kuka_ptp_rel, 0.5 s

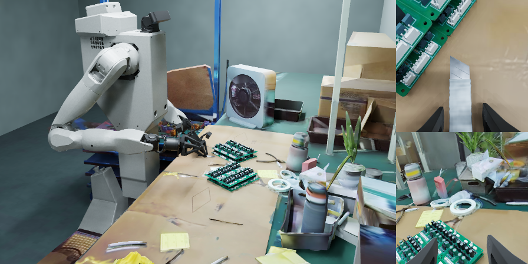R joints 38 -17 2 130 -21 -6 8, 399 -178 229, 93 35 -8, 33 -93 -16, 43. L joints -33 36 -22 -124 49 31 -47, 307 217 13, 59 7 -80, 5 -100 -5, 34. Camera 949 -1727 898, -31 89 -34, 94 33 0

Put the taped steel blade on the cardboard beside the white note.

R: GRIP(43.7)
L: PTP_REL {A1 -0.17, A2 0.11, A3 0.23, A4 -0.29, A5 -0.18, A6 -0.10, A7 -0.18}
L: GRIP(5.5)
